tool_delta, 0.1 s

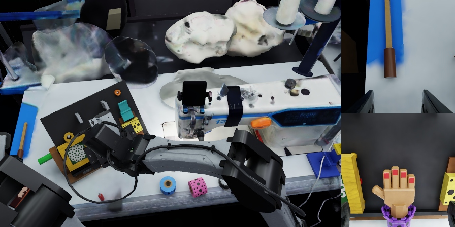R -181 706 403, -41 66 63, 83 0 55, 96. L -468 747 357, -10 75 66, 99 4 10, 45. Camera 820, 0 81 58, 100 0 0

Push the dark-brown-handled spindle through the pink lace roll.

R500500500500500500501 L493496518499503494499
